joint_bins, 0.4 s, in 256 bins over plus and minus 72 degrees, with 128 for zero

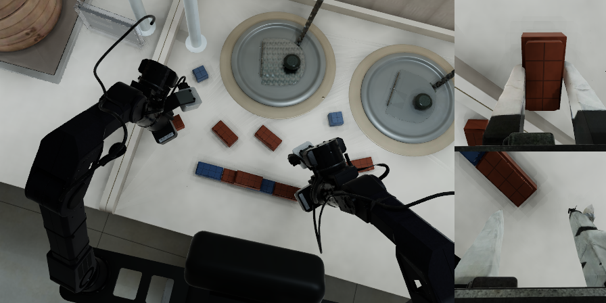R joints 38 105 -66 32 -1 -5, 273 -131 77, 13 18 -97, 65 -75 -5, 53. L joints -14 112 -78 37 -6 36, 359 216 64, 14 -18 -97, -79 -62 0, 31. Camera 121 28 967, 22 4 -97, 20 -98 0

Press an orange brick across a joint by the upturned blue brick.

95 118 144 127 128 132 136 101 131 128 129 125 153 48
